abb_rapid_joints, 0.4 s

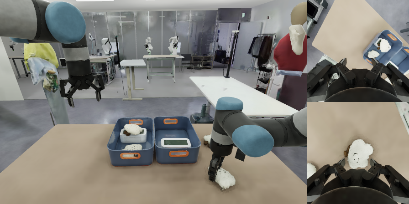R joints -178 -80 131 -142 -90 129, 416 -260 26, 1 0 -100, -80 59 -1, 85. L joints -214 -88 95 -97 -90 -73, 493 235 289, 0 0 -100, 62 -78 0, 85. Camera -27 -24 505, 92 1 -38, 1 -100 -1
T_ROB_R: MoveAbsJ [-177.7,-79.5,131.4,-142.4,-90.3,128.7], vmax, fine, tool0;
T_ROB_R: g_MoveTo 84.8;
T_ROB_L: MoveAbsJ [-214.2,-87.8,95.3,-97.4,-90.0,-72.9], vmax, fine, tool0;
T_ROB_L: g_MoveTo 84.9;

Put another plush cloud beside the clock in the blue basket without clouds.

T_ROB_R: MoveAbsJ [-177.7,-78.3,131.6,-143.3,-90.0,128.9], vmax, fine, tool0;
T_ROB_R: g_MoveTo 44.6;
T_ROB_L: g_MoveTo 85.0;
